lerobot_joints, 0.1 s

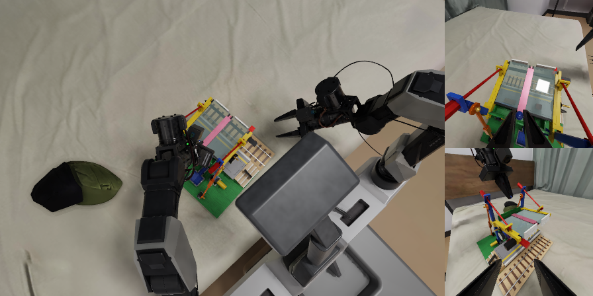R joints 17 82 -16 -40 26 -26, 277 -174 215, 48 65 -59, 79 -61 -3, 42. L joints -38 118 -111 43 -5 34, 392 25 239, 18 -46 -87, -93 -36 -1, 9. Camera 207 104 1060, 15 -14 -98, -67 -74 0
{"right_j1.pos": 16.6, "right_j2.pos": 81.7, "right_j3.pos": -15.5, "right_j4.pos": -40.3, "right_j5.pos": 25.5, "right_j6.pos": -25.8, "right_grip.pos": 44, "left_j1.pos": -37.7, "left_j2.pos": 118.2, "left_j3.pos": -110.8, "left_j4.pos": 43.0, "left_j5.pos": -4.6, "left_j6.pos": 33.8, "left_grip.pos": 10}

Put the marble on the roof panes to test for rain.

{"right_j1.pos": 7.5, "right_j2.pos": 81.7, "right_j3.pos": -20.0, "right_j4.pos": -31.9, "right_j5.pos": 36.6, "right_j6.pos": -33.9, "right_grip.pos": 60, "left_j1.pos": -42.7, "left_j2.pos": 122.1, "left_j3.pos": -116.7, "left_j4.pos": 45.5, "left_j5.pos": -2.0, "left_j6.pos": 30.6, "left_grip.pos": 0}
